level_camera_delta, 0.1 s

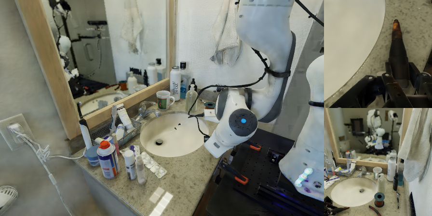R 242 497 559, 10 77 63, 99 -2 -14, 31. Camera 524, -1 48 88, 100 2 0

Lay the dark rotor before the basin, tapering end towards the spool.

R500502500500500500469
